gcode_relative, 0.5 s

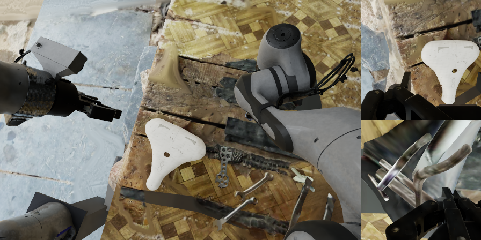R 712 -251 62, 15 -21 -97, -7 97 -22, 5. L 402 168 282, 25 -38 -89, -19 -92 34, 89. Camera 310 -60 819, 22 8 -97, 32 -95 0

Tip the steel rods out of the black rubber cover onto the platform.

T1 G91 G1 X-38.2 Y43.1 Z-3.7 A1.1 B-6.1 C31.7 S0.0
T2 G91 G1 X0.0 Y0.0 Z0.0 A0.0 B0.0 C0.0 S88.8
